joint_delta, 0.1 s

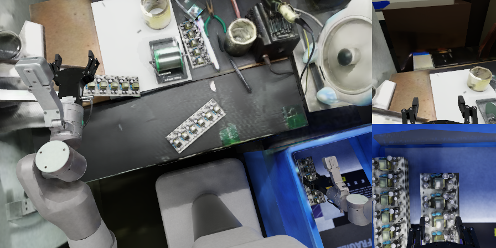R joints 8 56 -109 -61 99 -29 -3, 53 -464 -279, 34 -1 -94, -2 -100 0, 52. L joints -10 16 -2 -117 -18 53 -1, 561 238 236, 95 -12 -29, -13 -99 -1, 70. Camera 266 38 773, 14 -3 -99, -25 -97 0

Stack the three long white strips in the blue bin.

R495486503523507502510459
